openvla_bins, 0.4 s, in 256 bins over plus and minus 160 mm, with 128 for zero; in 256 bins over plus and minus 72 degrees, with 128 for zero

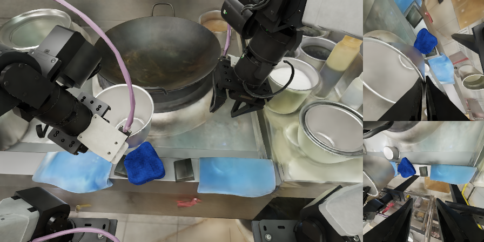R 89 -24 460, -30 60 74, 95 20 22, 44. L -170 31 464, 13 36 92, -51 82 -25, 6. Camera 667, 0 -62 -79

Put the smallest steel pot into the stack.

128 128 128 128 128 128 126 196 124 137 126 150 159 0
